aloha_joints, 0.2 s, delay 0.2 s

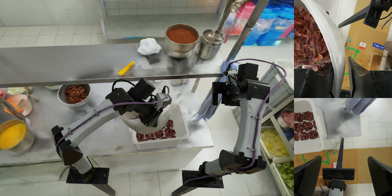R joints -10 85 111 -87 -6 -9, 277 -339 450, 51 1 -86, 0 -100 -2, 87. L joints -51 92 102 -63 24 6, 183 -30 408, 2 -68 -73, -91 -32 27, 17. Camera -162 16 1117, 56 -1 -83, 2 -100 3
[-0.890, 1.613, 1.774, -1.095, 0.420, 0.098, 0.20, -0.178, 1.477, 1.945, -1.511, -0.105, -0.154, 1.00]

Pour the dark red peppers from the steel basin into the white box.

[-0.896, 1.627, 1.797, -0.900, 0.721, -0.127, 0.00, -0.178, 1.477, 1.945, -1.511, -0.105, -0.154, 1.00]
